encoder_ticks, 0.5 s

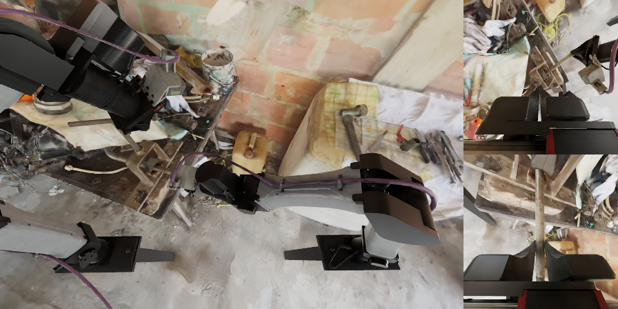R joints 72 118 75 12 11 -20, 209 110 26, 44 74 -51, 88 -26 39, 20. L joints -45 93 115 -85 -10 16, 255 205 247, 44 -19 -88, -79 -55 -27, 0. Camera -24 -1 567, 52 -1 -85, -1 -100 0
2872,3392,2902,2181,2178,1821,20,1539,3110,3355,1084,1935,2231,0

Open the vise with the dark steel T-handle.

2872,3392,2902,2181,2178,1821,0,1826,3153,3421,1103,2076,2473,0
